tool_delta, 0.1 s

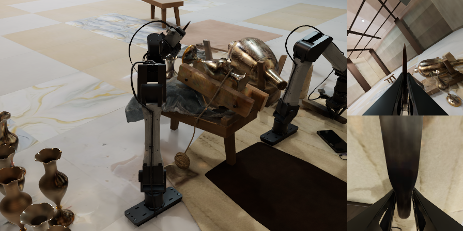R 756 810 1505, 4 99 12, 87 -9 48, 36. L 26 418 1496, 59 -34 74, 75 58 -33, 9. Camera 851, 0 47 88, 100 0 0

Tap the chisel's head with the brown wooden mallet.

R503471511512503498464 L500500500500500500491
